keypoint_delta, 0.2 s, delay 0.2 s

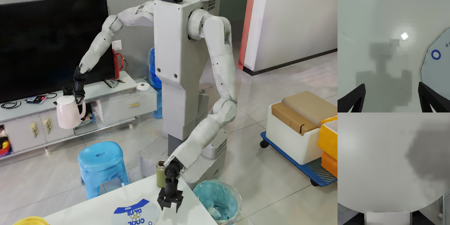R -612 1062 1684, -26 96 -11, -41 0 91, 32. L 5 1173 902, -6 96 -29, -97 1 24, 66. Base. Camera 1270, 0 56 83, 100 0 0

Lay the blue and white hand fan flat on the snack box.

R500500500486500529513500470 L461498524509501506493501510 B500500500
